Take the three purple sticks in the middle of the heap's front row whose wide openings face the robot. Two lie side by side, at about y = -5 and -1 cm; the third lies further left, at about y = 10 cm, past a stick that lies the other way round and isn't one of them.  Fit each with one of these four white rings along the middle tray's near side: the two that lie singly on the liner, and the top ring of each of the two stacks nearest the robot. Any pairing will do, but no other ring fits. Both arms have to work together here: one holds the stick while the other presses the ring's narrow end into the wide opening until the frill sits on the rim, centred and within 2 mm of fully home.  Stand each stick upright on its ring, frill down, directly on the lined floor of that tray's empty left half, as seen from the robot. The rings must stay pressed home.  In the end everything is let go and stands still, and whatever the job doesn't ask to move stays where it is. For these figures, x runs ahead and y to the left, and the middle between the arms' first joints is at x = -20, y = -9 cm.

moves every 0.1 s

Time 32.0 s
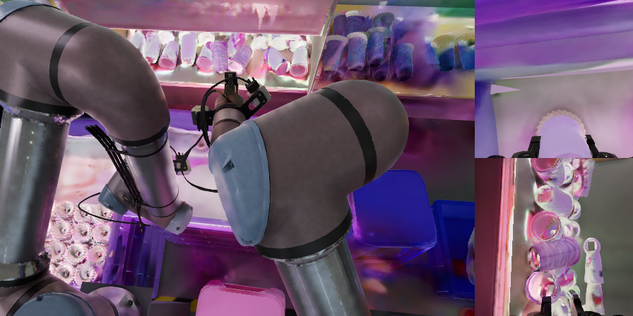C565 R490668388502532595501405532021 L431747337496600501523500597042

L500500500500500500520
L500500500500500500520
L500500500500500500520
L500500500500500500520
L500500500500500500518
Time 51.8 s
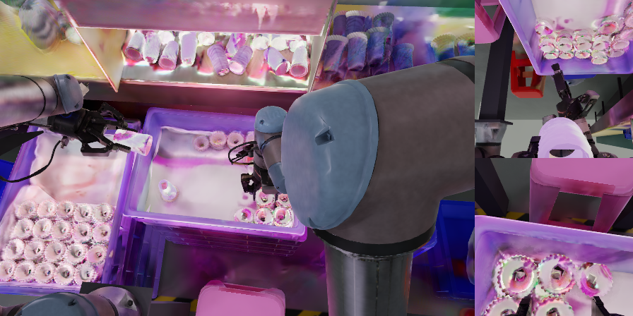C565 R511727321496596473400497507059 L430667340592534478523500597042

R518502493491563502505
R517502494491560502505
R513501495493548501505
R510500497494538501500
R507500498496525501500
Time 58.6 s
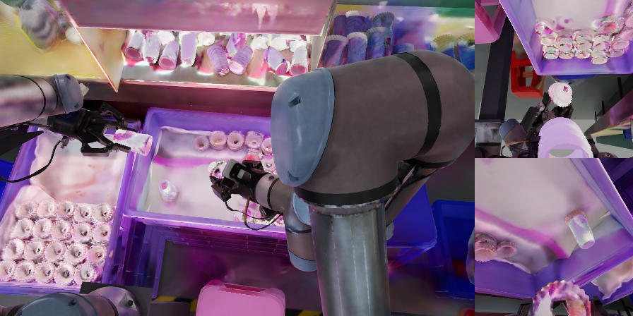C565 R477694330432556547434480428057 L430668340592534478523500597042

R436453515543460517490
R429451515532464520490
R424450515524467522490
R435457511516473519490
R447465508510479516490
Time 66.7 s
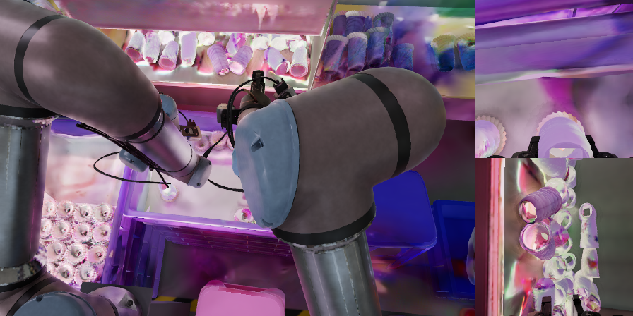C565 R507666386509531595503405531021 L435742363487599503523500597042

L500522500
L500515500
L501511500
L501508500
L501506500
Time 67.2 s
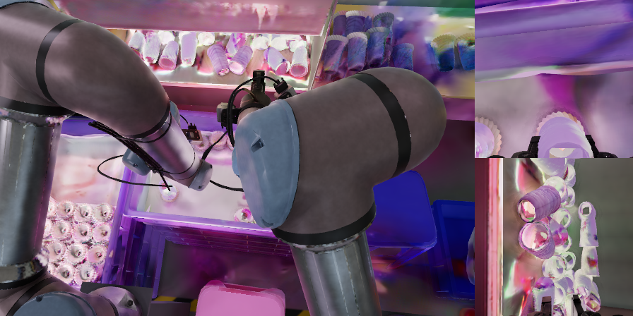C565 R508666386510531595503405531021 L435746363486599503523500597042

L501504500
L501502500
hold
hold
hold
L500501500500500500520
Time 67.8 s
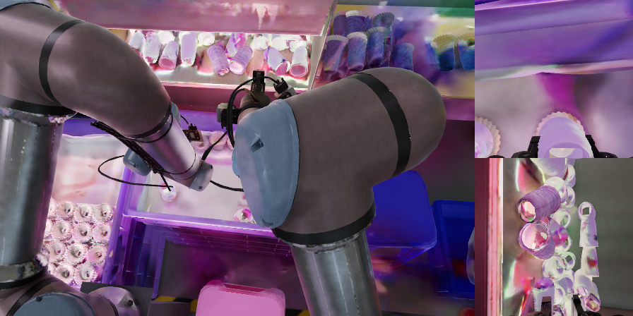C565 R507666386510531595503405531021 L435747363486599503523500597042

L500500500500500500520
L500500500500500500520
L500500500500500500520
L500500500500500500518
hold
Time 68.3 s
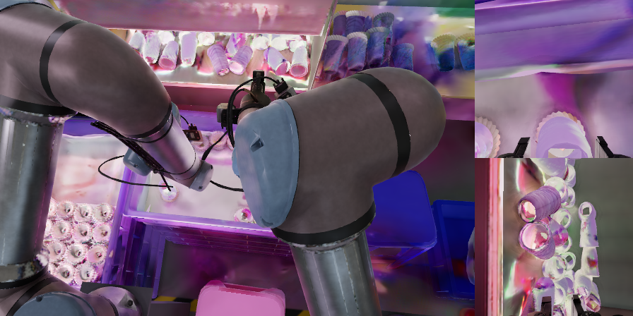C565 R507666386510531595503405531021 L436747363486599503523500597062

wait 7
L500495500
L500490500
L500475500
L500461500
L500443500
L500428500
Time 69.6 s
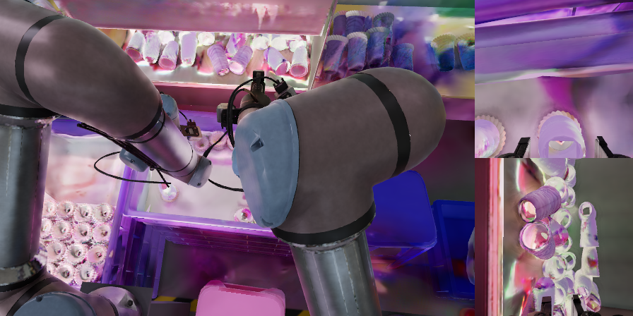C565 R507666386510531595503405531021 L436739363486599503523500597062

L497416498499500496500
L494407495498500493500
R495501501500502500500 L486405488494500480513
R491502502500505500500 L478405481491500469513
R476507505500512500500 L470407474487500455513
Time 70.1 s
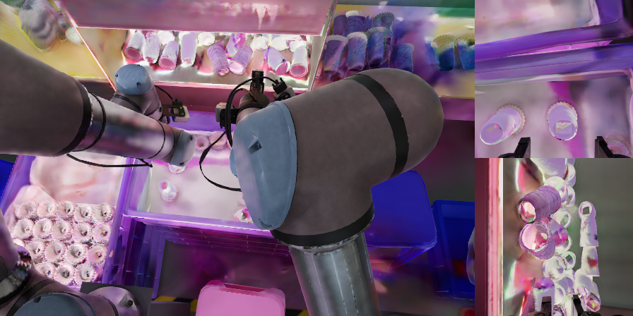C565 R507666386511531594504405531021 L433712361500600498523502597066

R463512507501519500500 L464408469486500445513
R449513505502524500500 L461407467485500438505
R440512501504528499500 L459406468486499434500
R445508498504525499500 L459407471487498435500
R453505496504520498500 L460409474488497437500
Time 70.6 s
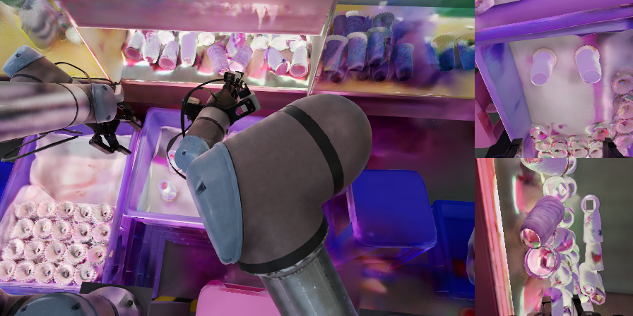C565 R493669388533530590511404528021 L422686350558579481526505596074

R467502496503513498500 L463417479490496443500
R479501497502508499500 L465427483491495449500
R489501499501504499500 L472443488494495461500
R494501499 L478457492495496471500
R497501500 L486472496497497482500
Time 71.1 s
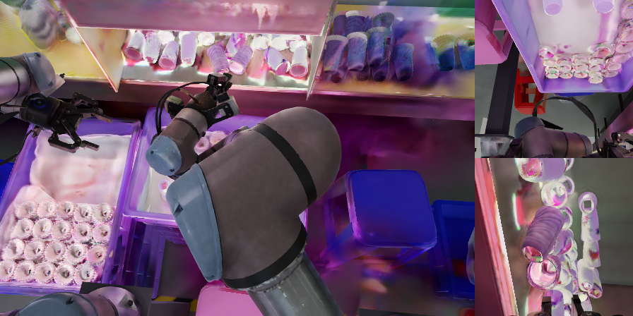C565 R487670387542527587512404525021 L413666344589541478524501597074

L491483498498498489500
L495491499499499494500
L497496500500499497500
L499498500
hold
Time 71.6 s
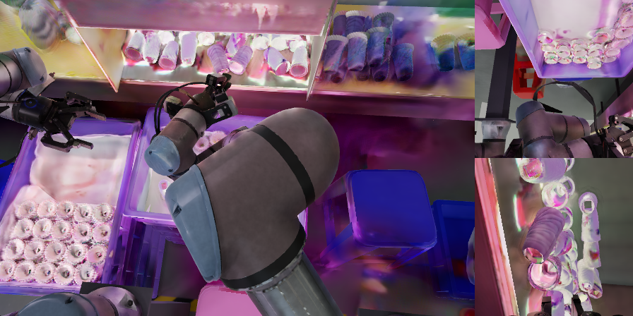C565 R486670387542527587511404524021 L411663344591534478523500597074

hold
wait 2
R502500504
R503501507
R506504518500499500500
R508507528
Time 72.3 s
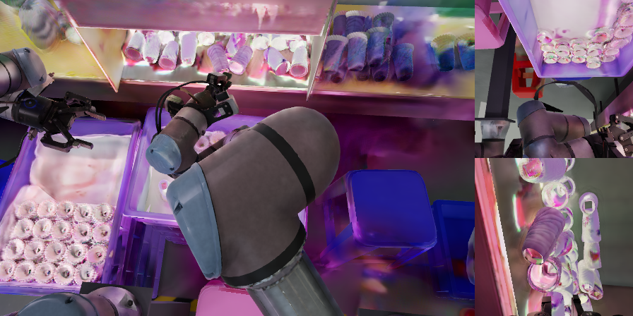C565 R487670389541527587511404525021 L411663344592534479523500597074

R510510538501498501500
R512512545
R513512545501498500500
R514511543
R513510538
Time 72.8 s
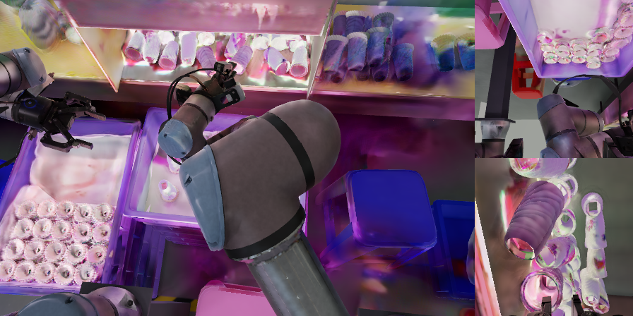C565 R490674401540527588511404524021 L411663344592534479523500597074

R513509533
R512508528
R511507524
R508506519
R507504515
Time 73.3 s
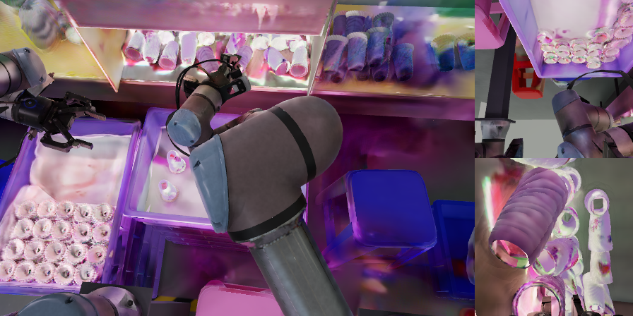C565 R493676409539526588511404524021 L411663344592534479523500597074

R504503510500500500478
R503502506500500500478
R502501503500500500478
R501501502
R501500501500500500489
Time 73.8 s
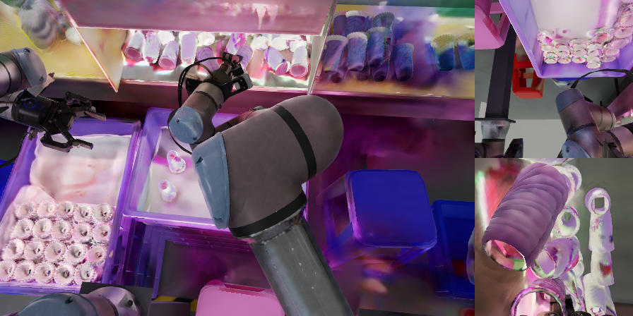C565 R494676411539526588511404524006 L411663344592534479523500597074

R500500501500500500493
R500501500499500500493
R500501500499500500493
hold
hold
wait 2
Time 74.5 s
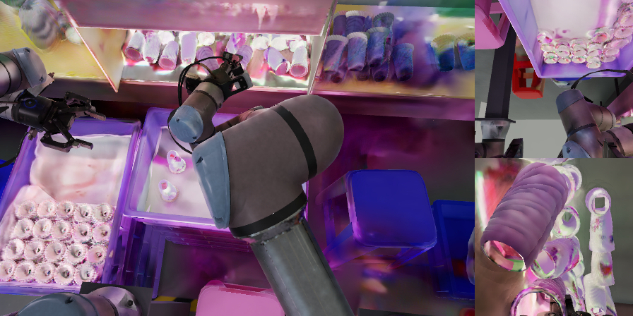C565 R494676411539527588511404524006 L411663344592534479523500597074

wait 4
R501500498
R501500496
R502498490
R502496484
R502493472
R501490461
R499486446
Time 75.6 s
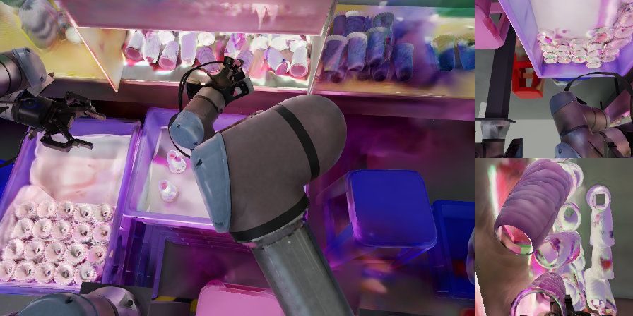C565 R495676405539527588511404525006 L411663344592534479523500597074

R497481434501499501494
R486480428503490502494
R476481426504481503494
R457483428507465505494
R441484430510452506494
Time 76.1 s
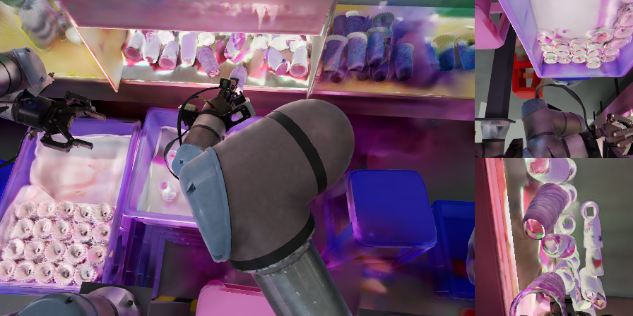C565 R490672385525526593510403524006 L411663344592534479523500597074

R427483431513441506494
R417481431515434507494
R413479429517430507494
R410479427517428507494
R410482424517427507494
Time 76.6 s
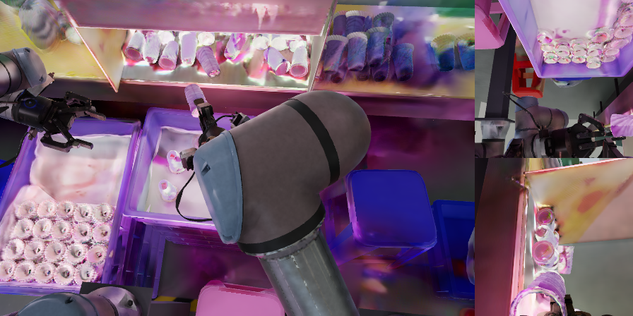C565 R465667366459512590504401515006 L411663344592534479523500597074

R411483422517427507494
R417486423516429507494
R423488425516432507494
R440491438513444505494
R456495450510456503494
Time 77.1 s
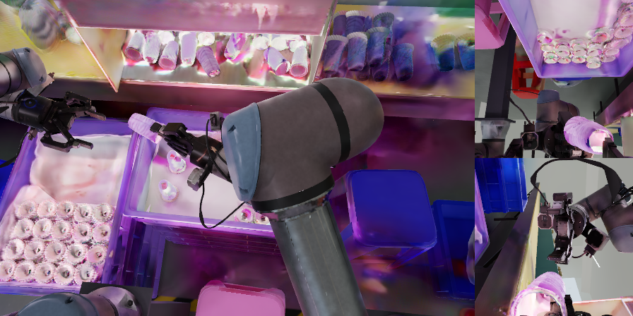C565 R440663345410496542506400502006 L411663344592534479523500597074

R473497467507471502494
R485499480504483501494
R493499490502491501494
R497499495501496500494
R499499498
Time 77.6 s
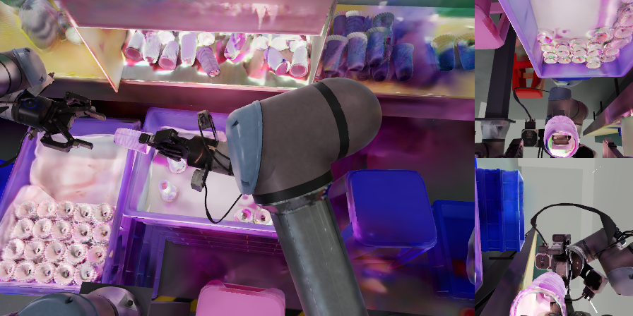C565 R435663339403493524507400499006 L411663344592534479523500597074

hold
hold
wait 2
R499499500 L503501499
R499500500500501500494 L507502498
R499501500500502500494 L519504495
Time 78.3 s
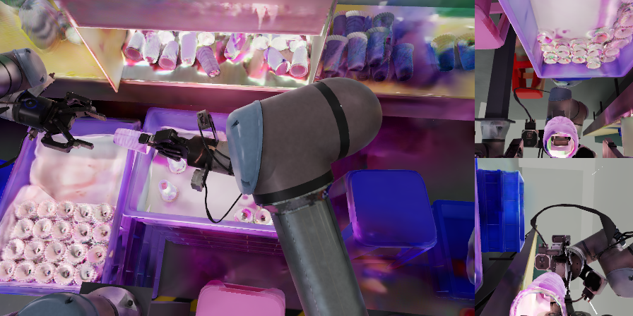C565 R435663339403493524506400499006 L412664344592534479523500597074

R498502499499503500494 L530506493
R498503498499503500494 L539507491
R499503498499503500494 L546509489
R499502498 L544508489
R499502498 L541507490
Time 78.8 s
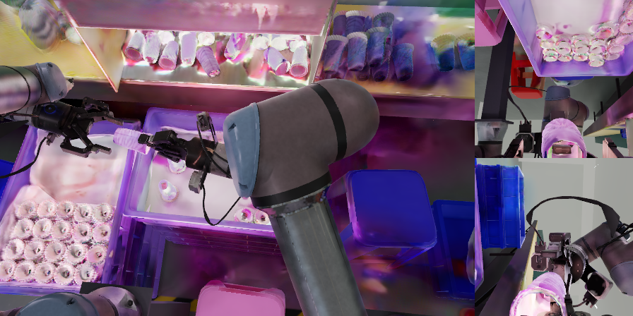C565 R435663339404494527506400499006 L423666341592534479523500597074

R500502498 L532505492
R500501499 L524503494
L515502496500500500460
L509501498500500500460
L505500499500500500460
